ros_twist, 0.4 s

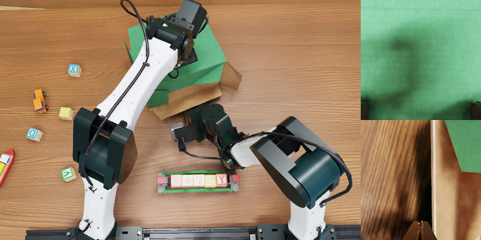R 361 24 24, 65 53 -55, 54 18 82, 0. L 462 70 161, 39 14 -91, 37 -93 2, 77. Camera 37 37 882, 33 1 -94, -2 -100 -1

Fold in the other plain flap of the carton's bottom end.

right_twist: {linear: {x: 0.046, y: 0.021, z: 0.082}, angular: {x: 0.03, y: -0.04, z: 0.00}}
right_gripper: {position: 0.000}
left_twist: {linear: {x: 0.001, y: 0.000, z: 0.000}, angular: {x: 0.00, y: 0.00, z: 0.00}}
left_gripper: {position: 0.077}
